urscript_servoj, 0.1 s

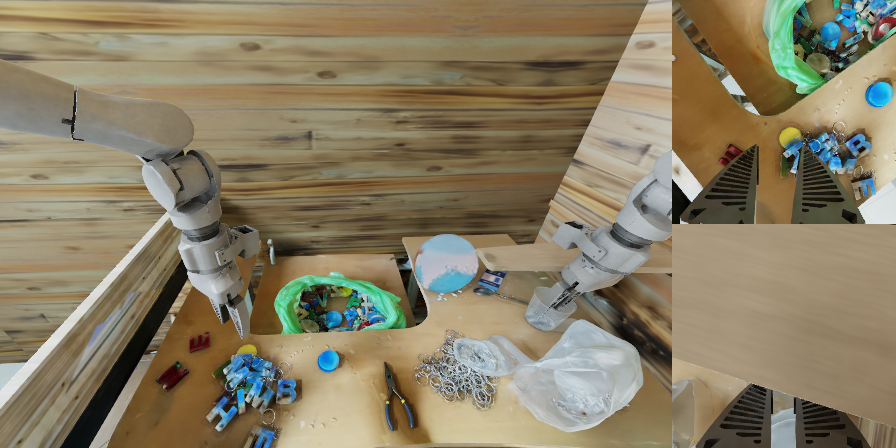R joints 57 -72 -150 -86 87 -55 15, 344 -495 119, 18 5 -98, 26 -96 0, 29. L joints -56 53 141 -113 -133 60 27, 257 247 154, 1 0 -100, -55 -84 0, 54. Base. Camera -114 22 645, 84 1 -54, 1 -100 0
servoj([1.0024, -1.2542, -2.6250, -1.5045, 1.5159, -0.9568, 0.2704]) # right
rq_move(193) # right
servoj([-0.9857, 0.9306, 2.4573, -1.9786, -2.3190, 1.0531, 0.4713]) # left
rq_move(140) # left
set_base([0.000, 0.000, 0.0000])

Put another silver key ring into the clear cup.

servoj([1.0059, -1.2521, -2.6263, -1.5037, 1.5180, -0.9542, 0.2704]) # right
rq_move(177) # right
rq_move(138) # left
set_base([0.000, 0.000, 0.0003])
